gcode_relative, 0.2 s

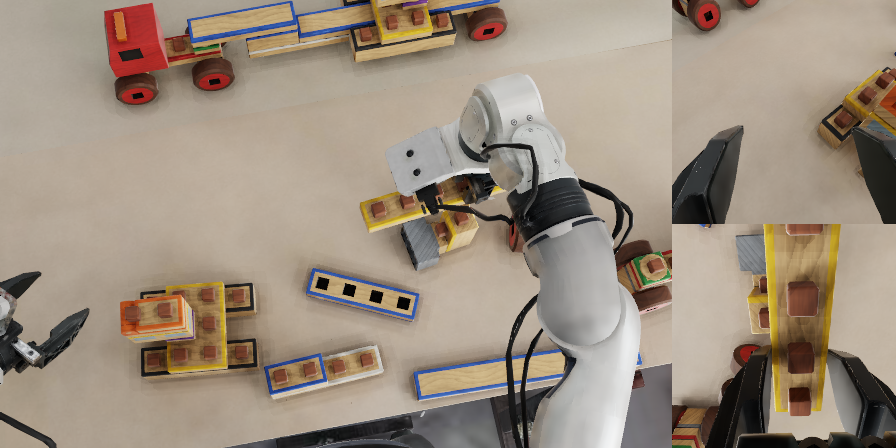R 370 -153 119, -2 0 -100, 98 21 -2, 31. L 287 282 120, 65 -56 -51, -65 -76 0, 62. Camera 70 17 929, 31 -3 -95, -10 -100 0

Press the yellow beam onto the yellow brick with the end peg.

T1 G91 G1 X1.7 Y0.6 Z-6.4 A-0.1 B-0.2 C0.0 S0.0
T2 G91 G1 X0.0 Y0.0 Z0.0 A0.0 B0.0 C0.0 S61.8
